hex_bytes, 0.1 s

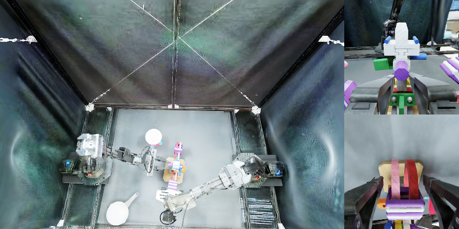R 14 1136 88, 1 95 30, -98 -4 17, 58. L -2 1104 219, 99 2 -14, -14 0 -99, 19. Camera 1240, 1 90 44, 100 -1 0

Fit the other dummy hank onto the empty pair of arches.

7ED8067E881D8CF8050D0800800800800800800DE5
